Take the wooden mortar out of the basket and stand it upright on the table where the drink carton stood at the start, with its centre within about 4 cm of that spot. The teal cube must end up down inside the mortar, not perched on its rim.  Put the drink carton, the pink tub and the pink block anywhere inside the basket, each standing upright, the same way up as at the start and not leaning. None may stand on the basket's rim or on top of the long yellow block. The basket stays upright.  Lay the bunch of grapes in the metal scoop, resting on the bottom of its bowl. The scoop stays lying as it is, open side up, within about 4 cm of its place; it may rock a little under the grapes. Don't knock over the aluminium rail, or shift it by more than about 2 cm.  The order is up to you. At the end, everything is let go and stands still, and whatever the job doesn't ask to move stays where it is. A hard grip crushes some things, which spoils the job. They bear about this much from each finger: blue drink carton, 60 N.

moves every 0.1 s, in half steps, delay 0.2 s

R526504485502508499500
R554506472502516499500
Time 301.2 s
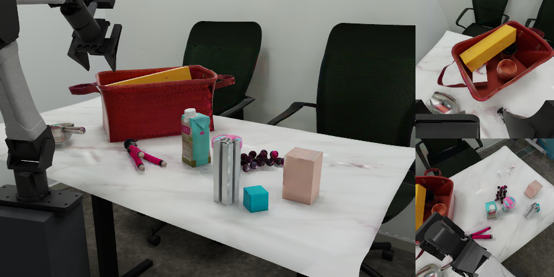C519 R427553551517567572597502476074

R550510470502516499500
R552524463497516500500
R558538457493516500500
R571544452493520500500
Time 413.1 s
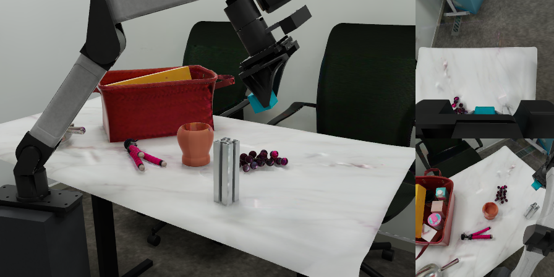C519 R530557473551586490457516411037

R448462581494464502490
R464462555496474498490
R466464555496474495490
R458468557496472498490
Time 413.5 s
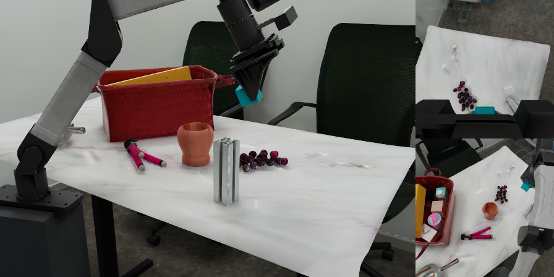C519 R525557486547588496471511405037

R449474568494468502490
R440488573493466508490
R439502568493466510490
R438508561492468513490
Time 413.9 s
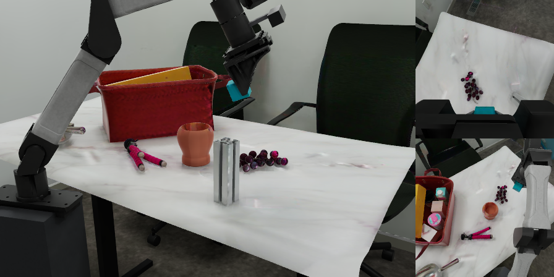C519 R518557498544590501485509401037

R435514554492468513490
R438520551495470514490
R437526550494470515490
R458508534498478507490
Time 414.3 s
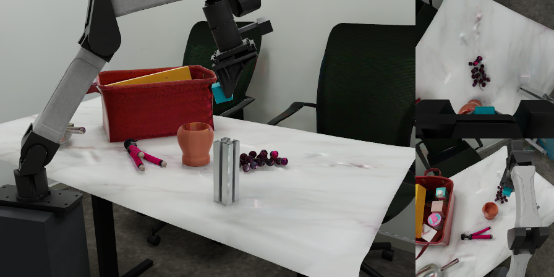C519 R510562507535594503498504400037

R458508531498478504490
R458512527500480503490
R453514528498478504490
R457508530498480504490
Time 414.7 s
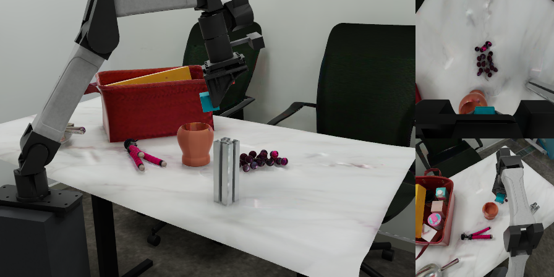C519 R502570513525597504508502400037

R471494522500484500490
R479492516502486499490
R481492512503488498490
R478492511502488499490
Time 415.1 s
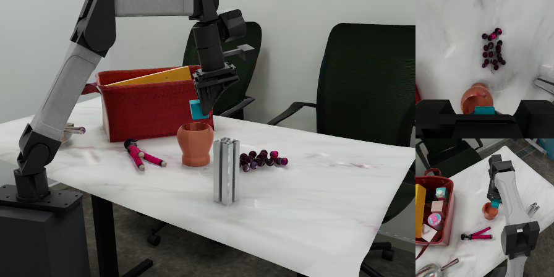C519 R496575517520598503515500401037

R480488513500488497490
R482486513502488496490
R484486512502488496490
R483486510502490496490
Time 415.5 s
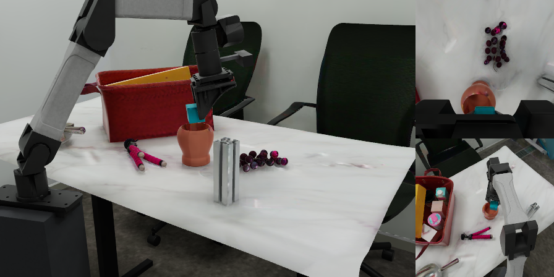C519 R494578518517599503517500401037

R486486511502490496490
R487482510504490495490
R493478508504492495490
R495476506502492493490
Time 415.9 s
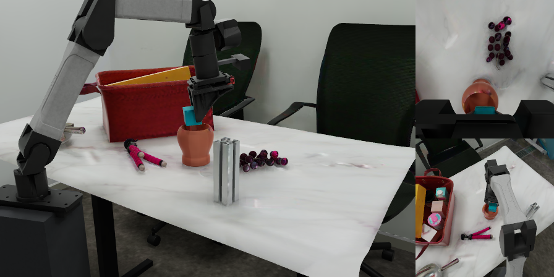C519 R492580519515599503519500402037

R496474505502492493490
R496474505502494493490
R496474505502494493490
R496474505502494493490
R496474505502494493490
R496474505502494493490
R497476502502494493490
R500482500502496496490
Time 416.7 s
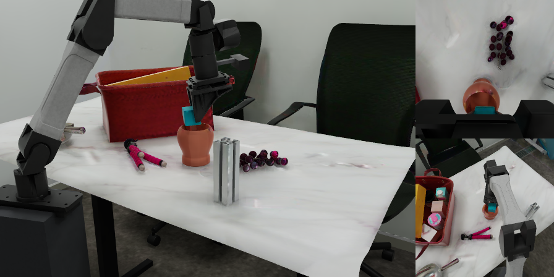C519 R492579520516599503520500402037

R500492497
hold
hold
hold
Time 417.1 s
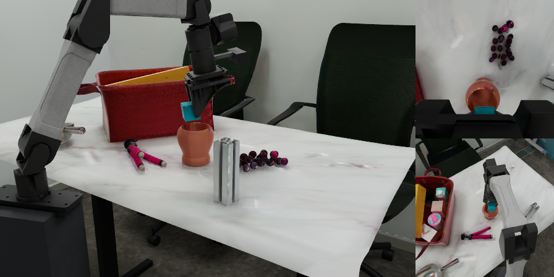C519 R491577520518598505522501402037

R504520505
R506540508
R503540508
R496546501
R497548502
R496550501
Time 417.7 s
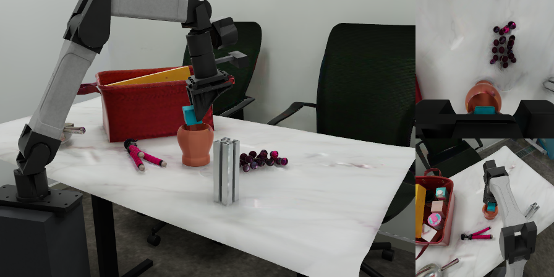C519 R492580521519598506522501402037

R494540499
R496534501
R498532501
R498532501
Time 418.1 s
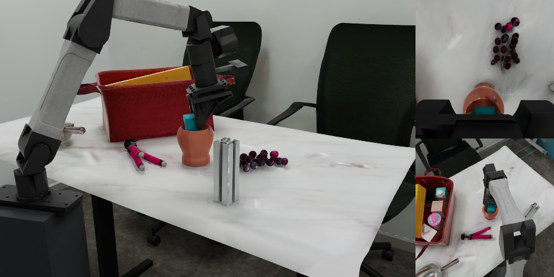C519 R492585521519598505522501402037

R498532501
R497536502
R497538502
R496532501
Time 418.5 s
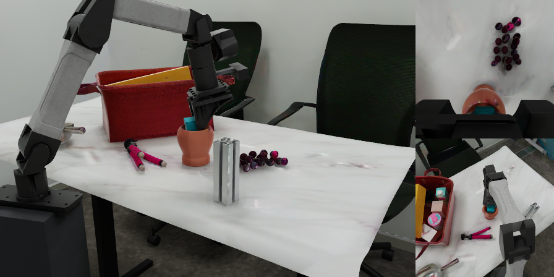C519 R493587521520598506522502402037

R494528499
R494528499
R496526501
R497526500
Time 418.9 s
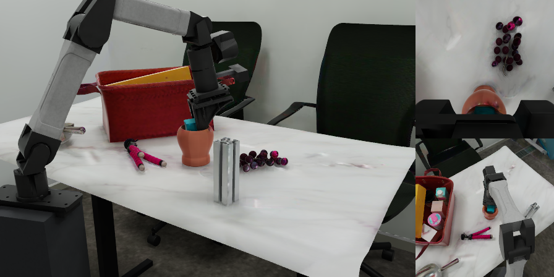C519 R493588521520598506522502402037

R497524500
R496524501
R497524500
R497526500
R496526501
R496524501
R497524500
R497524500
R497524500
R497526500
R497524500
R496524501
R496524501
R496524501
R496524501
R497524500
R497524500
R497524500
R497524500
R496524501
R497524500
R496520498
R497516500
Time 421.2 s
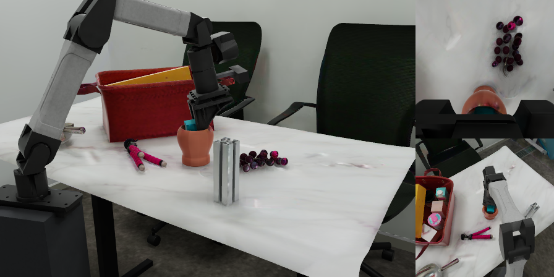C519 R493589521520598506522501402037

R496516498
R497516500
R497516500498500501514
R497514500498500501512
R496514498497500502511
R498510497
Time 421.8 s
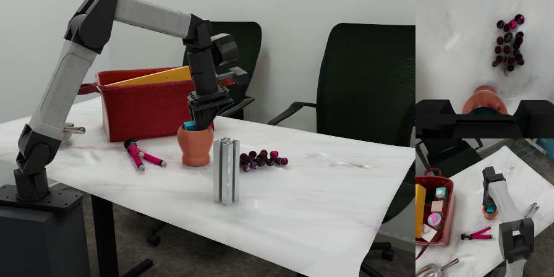C519 R493590522519598506522502403041

R498510497
R498510497
R508492504502502496500
R518472511506502491500
R516442508506500491500
R513414508504500489500
R544420505505500484527
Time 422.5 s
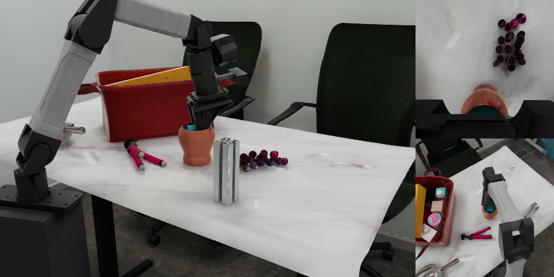C519 R493589522519598506523502403046

R573442500505498476527
R581466494502496479514
R584502479495496484500
R590526467493496488500
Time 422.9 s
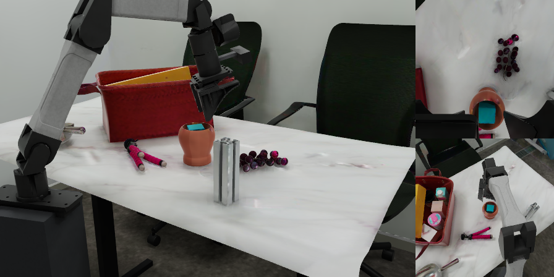C519 R498578525527596511525504403075

R593532460492496489500
R590532460492494486500
R584528465494494485500
R570524467492494486500
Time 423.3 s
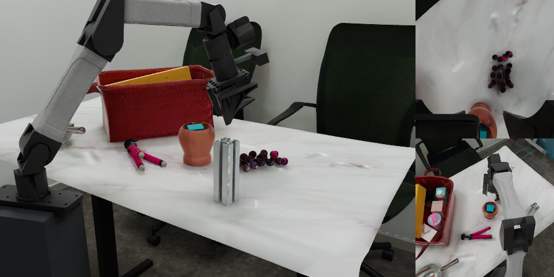C519 R512582521533594511527501404074

R560522470493494488500
R543514478494496492500
R534514479495498494500
R530518480495498494500
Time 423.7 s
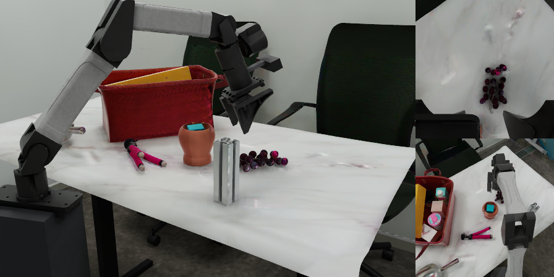C519 R519586519538592511531499405074

R530522480495498494500
R521528474493500498500
R514536472493500500500
R512538473493502500500
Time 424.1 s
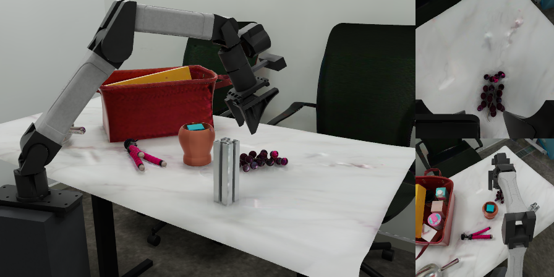C519 R523586519542590512533497406074

R512536473493502500500
R512532473493502500500
R509526476494502502500
R506522475494502502500
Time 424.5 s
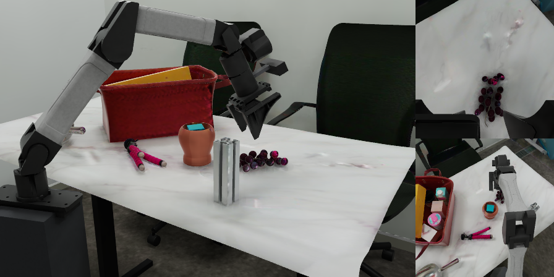C519 R525589518543589512534496406074

R506520478494502502500
R504520479495504504500
R504518479495504504500
R504516479495504504500
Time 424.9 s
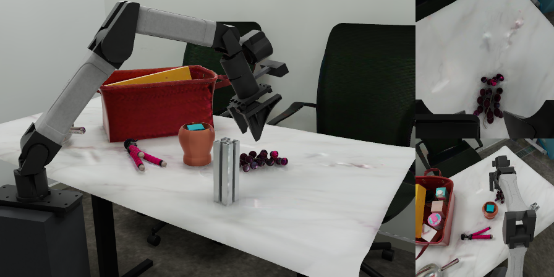C519 R525590517544589512535496406074

R506516481495504504500
R506516481495504504500
R506516481494504502500
R506516481494504502500
R506516481495504504500
R506516481495504504500
R506516481497504502500
R506516481497504502500
R504516482495504504500
R504516482495504504500
R504516482
R504516482
R504516482497504502500
R504516482497504502500
R504516482495504504500
R504516482495504504500
R506516481
R504516482
R504516482
R504516482
R504516482
R504516482
R505514484
R503510488
R502504493
R502496499
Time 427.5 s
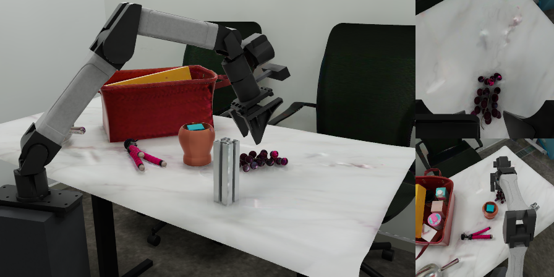C519 R526592515543590510534494406074

R502496499
R502496499
R499514496
R497532492
R496546491
R494542489
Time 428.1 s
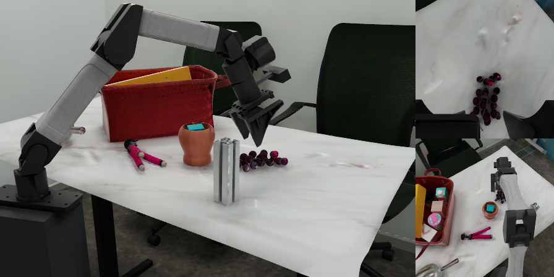C519 R526594515543590510533494406074

R501530494
R499524496
R500522497
R500522497
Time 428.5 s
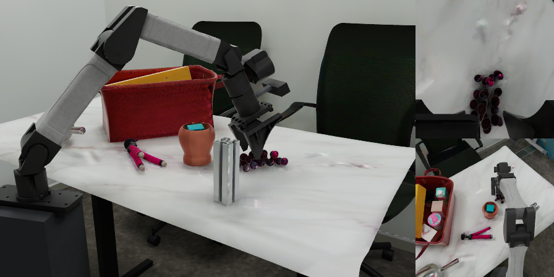C519 R525602514542590509533494406074

R503522498
R500526497
R500528497
R500526497
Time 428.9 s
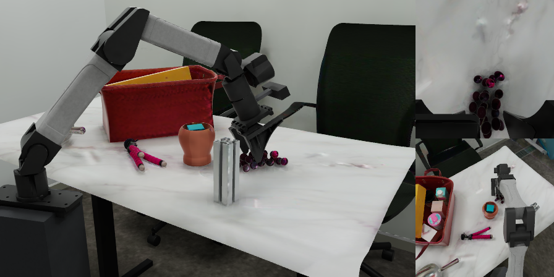C519 R526604514543590509533494406074

R500518497
R499512498
R499508498
R499508498
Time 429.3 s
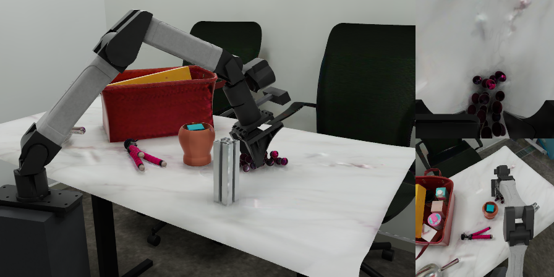C519 R526606514543590509533494406074

R499508498
R499506498
R499506498
R499506498
R499506498
R499506498
R499504498
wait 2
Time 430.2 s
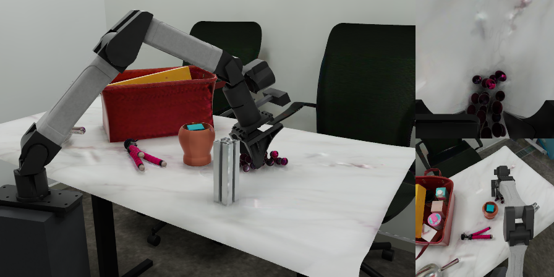C519 R526607513542590509533494406074

hold
R500502500500500500460
R500502500500500500460
R500502500500500500460
R500500500500500500460
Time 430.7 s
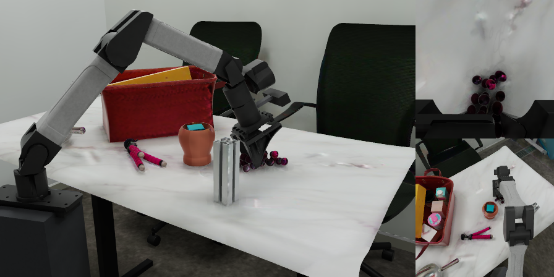C519 R526607514543590509533494406057

R500500500500500500460
R500500500500500500460
R512478506502500493490
R526454511505500486490
